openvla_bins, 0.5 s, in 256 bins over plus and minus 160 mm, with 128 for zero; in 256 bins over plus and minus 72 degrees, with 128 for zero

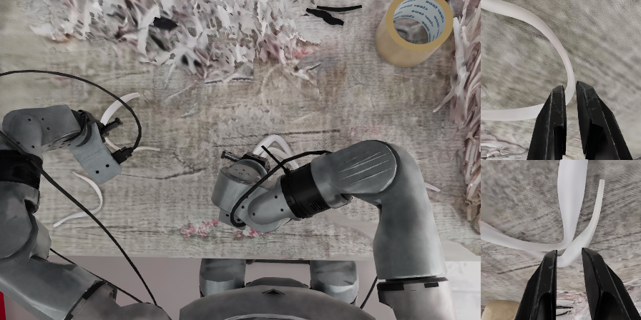R 33 8 665, 22 -19 96, -92 -36 14, 18. L -260 -49 702, 0 -2 100, -86 50 1, 7. Camera 704, -9 -13 -99

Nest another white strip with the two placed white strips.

148 129 114 126 124 132 85 153 131 117 129 130 144 0
